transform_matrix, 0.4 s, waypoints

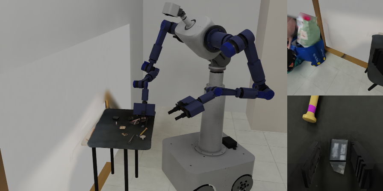R 391 -18 23, 19 33 -93, 86 -50 0, 30. L 379 429 279, 93 -1 -36, -2 -100 -3, 82. Camera 1007 1675 898, -32 -88 -34, -94 34 0
right matrix: 0.468 0.864 0.187 0.391 0.799 -0.504 0.326 -0.018 0.376 -0.003 -0.927 0.023; gripper: 0.030
left matrix: 0.359 -0.020 0.933 0.379 -0.039 -0.999 -0.006 0.429 0.932 -0.034 -0.360 0.279; gripper: 0.082

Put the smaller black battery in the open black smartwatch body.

right matrix: 0.559 0.796 0.234 0.402 0.735 -0.606 0.304 -0.002 0.384 0.003 -0.924 0.068; gripper: 0.044
left matrix: 0.360 -0.020 0.933 0.379 -0.041 -0.999 -0.006 0.429 0.932 -0.036 -0.360 0.279
